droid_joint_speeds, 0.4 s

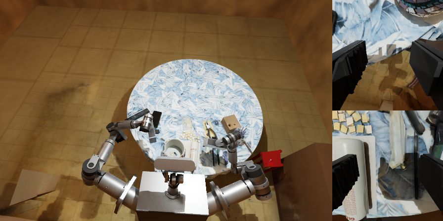R joints 141 -81 -79 -120 22 136 37, 318 -261 114, 22 11 -97, -12 -98 -14, 71. L joints -1 77 -41 -98 -74 118 -24, 333 151 187, -1 0 -100, -96 -28 1, 51. Camera -123 20 1351, 51 3 -86, 6 -100 -1

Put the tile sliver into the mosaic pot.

[0.00, 0.00, 0.00, 0.00, 0.00, 0.00, 0.00, 0.03, 0.07, -0.08, -0.08, -0.06, 0.02, 0.05, 0.05, 0.32]
